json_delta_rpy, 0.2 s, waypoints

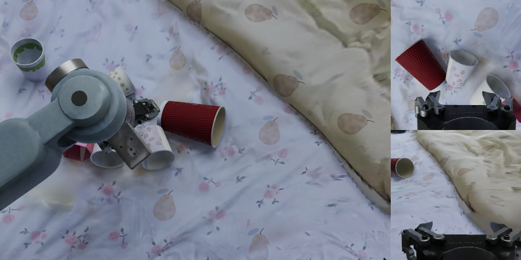R 309 -326 114, 80 22 -56, 29 -96 4, 104. L 525 158 114, 36 -7 -93, -57 77 -28, 79. Camera 124 36 913, 45 1 -89, 2 -100 0

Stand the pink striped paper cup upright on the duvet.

{"left": {"position": {"x": -5.3, "y": -15.8, "z": -5.6}, "rotation": {"roll": 7.2, "pitch": -1.5, "yaw": -6.3}}}
